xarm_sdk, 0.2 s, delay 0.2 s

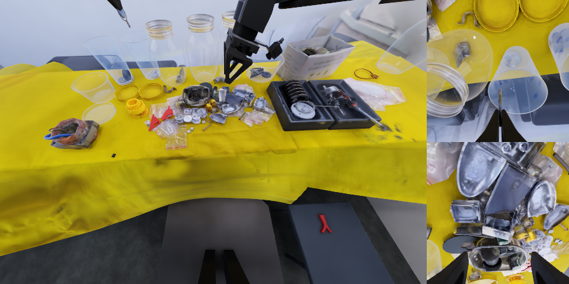R 560 -18 85, -15 30 -94, -99 -1 15, 55. L 665 267 206, 9 -13 -99, 17 98 -12, 2. Base. Camera 215 26 289, 50 0 -87, 0 -100 -1
right.set_servo_cartesian([560.0, -17.9, 84.9, 170.9, 17.5, -92.4])
right.set_gripper_position(470)
left.set_servo_cartesian([664.7, 267.0, 206.4, -173.2, 6.3, 171.0])
left.set_gripper_position(16)
base.move(0.0, 0.0, 0.0)

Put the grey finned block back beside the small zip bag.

right.set_servo_cartesian([560.0, -18.0, 84.8, 170.9, 17.5, -92.4])
right.set_gripper_position(479)
left.set_servo_cartesian([683.9, 267.8, 204.0, -176.9, 6.8, 170.1])
left.set_gripper_position(0)
